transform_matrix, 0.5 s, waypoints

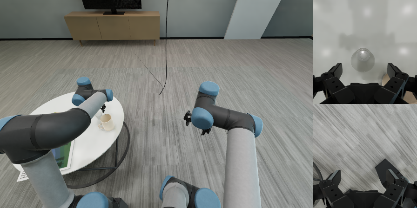R 323 -248 252, -1 -1 -100, -67 -74 1, 85. L 610 416 87, -1 0 -100, -1 -100 0, 85. Camera -90 -20 881, 70 -2 -72, -3 -100 0
right matrix: 0.739 -0.673 -0.010 0.323 -0.673 -0.739 -0.007 -0.248 -0.003 0.012 -1.000 0.252; gripper: 0.085
left matrix: 1.000 -0.013 -0.009 0.610 -0.013 -1.000 -0.001 0.416 -0.009 0.001 -1.000 0.087; gripper: 0.085

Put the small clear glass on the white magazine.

left matrix: 1.000 0.003 -0.008 0.613 0.003 -1.000 -0.001 0.420 -0.008 0.001 -1.000 0.084
